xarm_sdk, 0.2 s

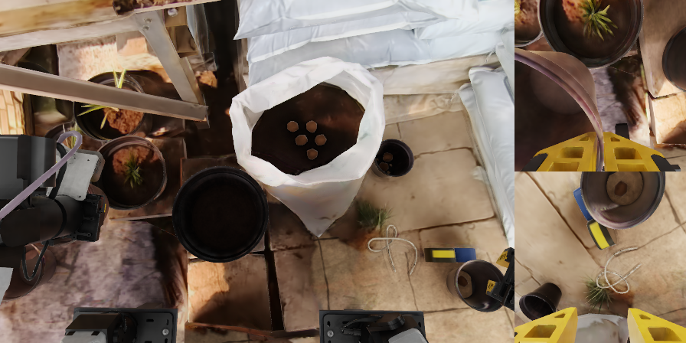R 121 -457 258, 11 -8 -99, -89 44 -13, 32. L 222 264 324, 18 6 -98, -11 -99 -8, 3. Camera 166 -21 881, 22 1 -97, 1 -100 -1
right.set_servo_cartesian([120.8, -457.3, 257.6, -172.4, -1.5, -116.5])
right.set_gripper_position(289)
left.set_servo_cartesian([222.3, 264.1, 324.4, -175.4, -9.7, -7.1])
left.set_gripper_position(24)

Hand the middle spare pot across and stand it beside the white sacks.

right.set_servo_cartesian([150.3, -401.0, 284.1, -168.9, -3.4, -84.6])
right.set_gripper_position(303)
left.set_servo_cartesian([226.4, 211.8, 376.8, -168.6, -10.7, -26.2])
left.set_gripper_position(0)
